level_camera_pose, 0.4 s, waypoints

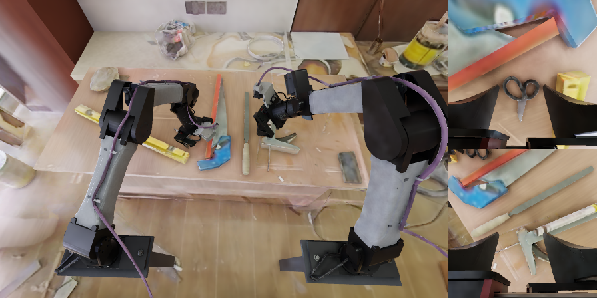R 140 628 462, -58 73 36, 54 1 84, 86. L -132 741 471, 31 93 -22, -53 -2 -85, 87. Camera 759, -1 87 49, 100 1 0
R535657366442573536554501584086 L467685368531593478447498415087

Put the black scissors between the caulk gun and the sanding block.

R535657366442573535553502585087 L465673370535592485456502410087
